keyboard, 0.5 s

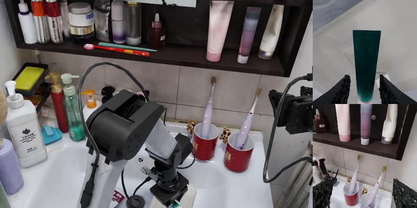R 285 334 506, -22 9 97, 97 -1 22, 72. L 75 780 557, 17 98 5, 75 -16 64, 38. Camera 717, 2 59 81, 100 -3 0

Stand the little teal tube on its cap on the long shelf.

L> d1 r1 w1 x21
